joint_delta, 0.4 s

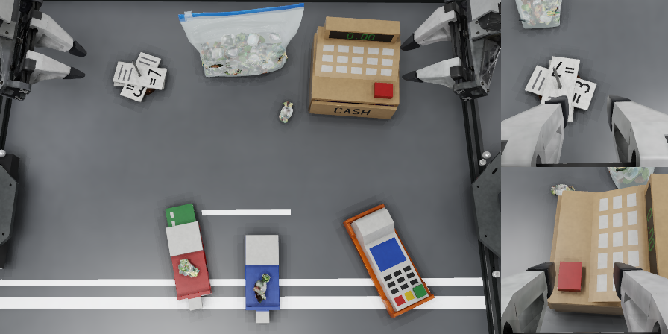R joints -77 -11 55 67 53 -122, 214 -252 138, 3 79 -61, 100 -2 2, 44. L joints 79 -9 55 -68 57 126, 213 257 136, 0 -79 -61, -100 0 -1, 29. Camera -158 -16 826, 28 1 -96, 0 -100 -1

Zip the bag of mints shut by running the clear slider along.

R500506509495501500502 L500508503503500501501
